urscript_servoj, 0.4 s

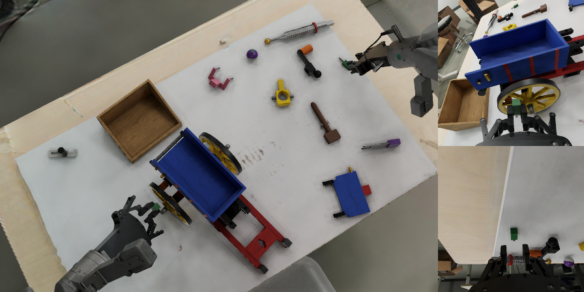R joints 83 68 -127 -71 -86 -19 -9, 480 -472 48, 48 10 -87, -20 98 0, 23. L joints -31 56 67 -92 -18 -17 -23, 406 87 108, 35 -83 -42, -88 -15 -44, 10. Camera 189 64 1038, 27 -16 -95, -51 -86 0
servoj([1.4455, 1.1804, -2.2097, -1.2457, -1.5069, -0.3342, -0.1630]) # right
rq_move(173) # right
servoj([-0.5429, 0.9724, 1.1723, -1.5994, -0.3079, -0.3047, -0.4051]) # left
rq_move(218) # left

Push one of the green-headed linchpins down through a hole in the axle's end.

rq_move(167) # right
servoj([-0.4936, 0.9279, 1.1731, -1.5241, -0.4061, -0.4000, -0.4154]) # left
rq_move(255) # left
